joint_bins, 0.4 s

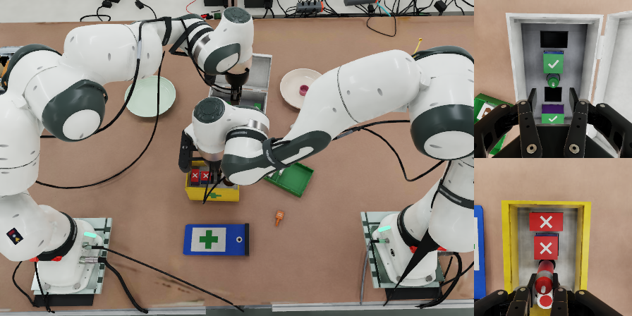R joints 55 22 19 -113 -12 134 -6, 179 59 127, 1 1 -100, 100 -6 1, 23. L joints -46 34 -4 -90 3 123 -134, 448 -8 144, 0 0 -100, 99 -14 0, 50. Camera -231 7 1070, 44 -1 -90, -3 -100 0

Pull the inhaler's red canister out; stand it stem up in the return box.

128 128 128 128 128 128 128 1 128 128 128 128 128 128 128 145
